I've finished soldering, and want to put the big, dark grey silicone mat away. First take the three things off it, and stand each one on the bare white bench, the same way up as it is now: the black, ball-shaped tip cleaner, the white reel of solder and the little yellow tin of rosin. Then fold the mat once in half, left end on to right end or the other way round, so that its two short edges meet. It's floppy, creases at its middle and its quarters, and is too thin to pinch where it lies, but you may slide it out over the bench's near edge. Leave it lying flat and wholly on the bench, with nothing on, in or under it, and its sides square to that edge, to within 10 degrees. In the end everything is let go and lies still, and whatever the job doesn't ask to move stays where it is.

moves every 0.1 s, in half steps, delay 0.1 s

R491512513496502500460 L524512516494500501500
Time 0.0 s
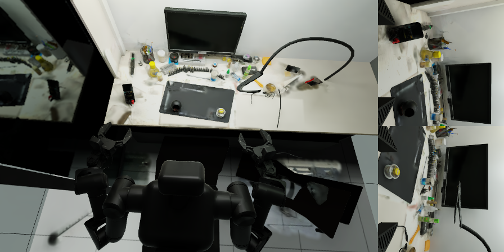C568 R584739342480528594598499521108e573756210 L414740348529526592595503470108e411758216

R483522528492506499460 L547524530488500503500
R478514526494504499460e536496515 L551514525492502503500e466498525
R475514529494502501473e542494518 L549514526492502503500e465498531
R477532530490504499488 L553528531488502503500
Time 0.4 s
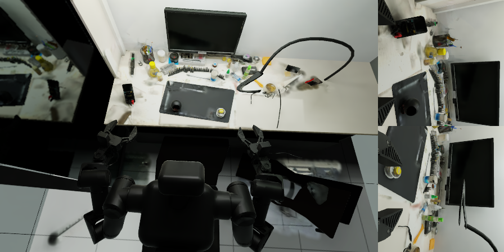C568 R582743347484533593599500517065e577757214 L422745354526534590596502471108e407759222

R471530537490504499495 L563524534490504503500
R478516524494502501500 L544512522494504503500
R478512526494502501500e524504538 L544512522494502501500
R479526534490506501500e527506550 L551520531490500503500
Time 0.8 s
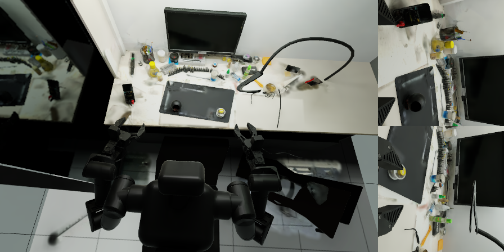C568 R578748352487539591599501514061e580759222 L430749359526540588595502470108e403761232

R473528539490504499500 L566522536488502503500e492514589
R478514526 L542510524494502501500e485502556
R478512526496502500500 L536514523492502503500
R479526532490506501500e507508556 L547524532488500503500
